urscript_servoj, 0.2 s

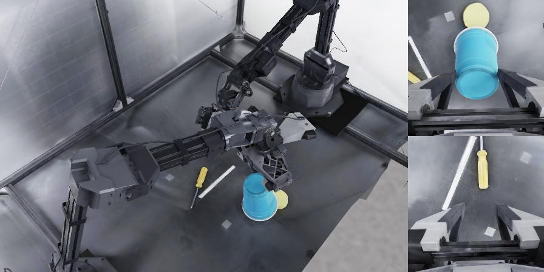R joints -7 7 23 3 38 -36, 43 -30 91, -1 37 -93, 89 43 16, 39. L joints -17 20 -13 0 74 0, -138 -2 157, -4 -12 -99, -96 28 0, 56. Camera -390 471 912, 45 -47 -76, -72 -69 0
servoj([-0.1157, 0.1295, 0.3965, 0.0543, 0.6611, -0.6286]) # right
rq_move(80) # right
servoj([-0.3024, 0.3574, -0.2204, 0.0050, 1.2961, -0.0030]) # left
rq_move(5) # left

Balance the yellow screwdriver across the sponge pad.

servoj([-0.1027, 0.3157, 0.1368, 0.0865, 0.8703, -0.6533]) # right
rq_move(77) # right
servoj([-0.3081, 0.4784, -0.4171, 0.0058, 1.5677, -0.0063]) # left
rq_move(41) # left
